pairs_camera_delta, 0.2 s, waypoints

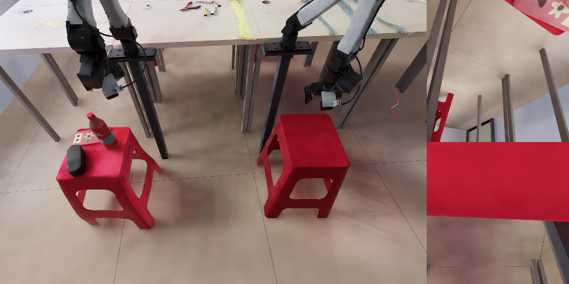R 475 -188 1056, 3 48 88, -100 6 0, 98. L -420 -225 891, -31 27 91, -77 49 -41, 98. Camera 550, -2 -63 -78

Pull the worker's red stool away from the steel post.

R: position x=-8 y=-8 z=+9 rotation rx=+2.5 ry=-0.9 rz=+1.3 | L: position x=-1 y=-12 z=+5 rotation rx=+3.9 ry=-1.6 rz=-1.0
